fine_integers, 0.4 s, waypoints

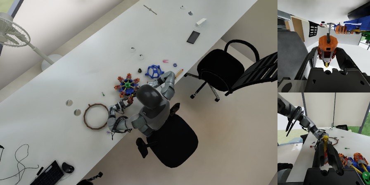R 190 27 170, 17 98 12, 98 -17 -3, 5. L 191 55 98, -23 -96 -15, 97 -23 -1, 44. Camera -76 196 1235, 23 -20 -95, -68 -74 -1
19001,2722,17027,-12496,-10113,-13729,548,19110,5452,9791,14965,11932,-13000,4356

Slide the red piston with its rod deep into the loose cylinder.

18910,2502,17109,-12312,-9829,-13970,0,19137,5408,9925,14945,11868,-13011,0
